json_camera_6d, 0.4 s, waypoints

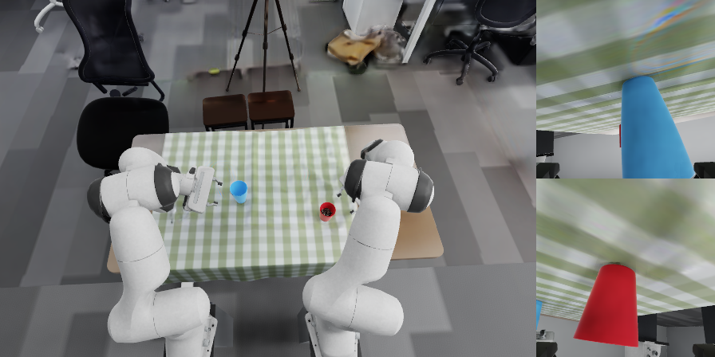R 327 103 1279, -76 61 20, 54 78 -32, 78. L -217 63 1308, 93 26 25, 17 -93 34, 78. Camera 1261, -2 -49 -87
{"right": {"position": [0.327, 0.103, 1.279], "rotation": [0.355, 0.134, 0.925, 0.542, 0.777, -0.321], "gripper": 0.078}, "left": {"position": [-0.217, 0.063, 1.308], "rotation": [-0.320, 0.273, 0.907, 0.167, -0.927, 0.337], "gripper": 0.078}}

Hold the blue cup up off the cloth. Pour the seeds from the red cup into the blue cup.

{"right": {"position": [0.312, 0.116, 1.310], "rotation": [0.305, 0.294, 0.906, 0.442, 0.798, -0.409], "gripper": 0.078}, "left": {"position": [-0.193, 0.064, 1.340], "rotation": [-0.199, 0.422, 0.885, 0.032, -0.899, 0.436], "gripper": 0.078}}
